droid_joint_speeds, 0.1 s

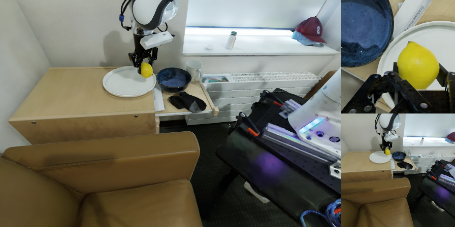R joints 23 45 -2 -90 1 135 20, 649 253 119, -1 0 -100, 2 100 0, 58. Camera 109 626 509, 47 -50 -73, -68 -73 6

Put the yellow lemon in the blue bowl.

[-0.24, -0.43, -0.04, -0.78, 0.02, 0.34, -0.29, 0.79]
